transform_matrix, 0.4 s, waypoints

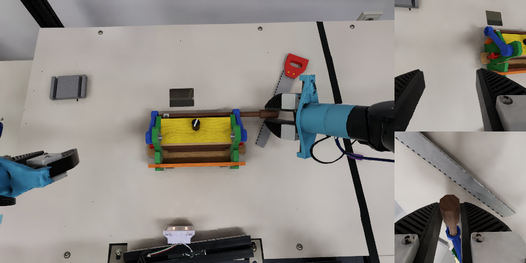R 349 -207 47, 43 49 -76, -87 0 -49, 20. L 231 204 164, 51 -33 -79, -9 -94 33, 60. Camera 105 -31 619, 34 -1 -94, -3 -100 0
right matrix: 0.241 -0.870 0.431 0.349 -0.870 0.003 0.492 -0.207 -0.430 -0.493 -0.756 0.047; gripper: 0.020
left matrix: 0.853 -0.088 0.514 0.231 0.100 -0.939 -0.328 0.204 0.511 0.331 -0.793 0.164; gripper: 0.060

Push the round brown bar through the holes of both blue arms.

right matrix: 0.238 -0.870 0.432 0.349 -0.869 0.008 0.495 -0.198 -0.434 -0.493 -0.754 0.047; gripper: 0.000
left matrix: 0.854 -0.088 0.513 0.231 0.100 -0.940 -0.328 0.204 0.511 0.331 -0.793 0.164
